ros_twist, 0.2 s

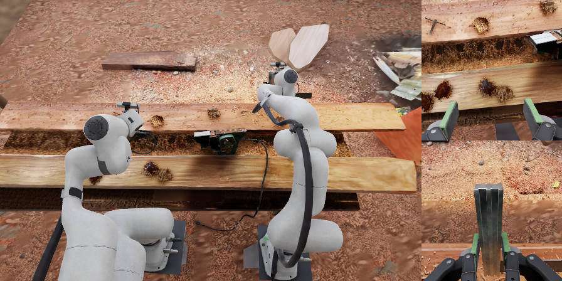R 885 -289 137, 56 5 -83, 11 -99 2, 29. L 345 363 393, 45 0 -89, 0 -100 0, 85. Camera -125 41 1246, 48 1 -88, 6 -100 1

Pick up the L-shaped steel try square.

right_twist: {linear: {x: 0.001, y: 0.003, z: 0.001}, angular: {x: -0.02, y: 0.00, z: -0.01}}
right_gripper: {position: 0.000}
left_twist: {linear: {x: 0.000, y: 0.000, z: 0.000}, angular: {x: 0.00, y: 0.00, z: 0.00}}
left_gripper: {position: 0.085}
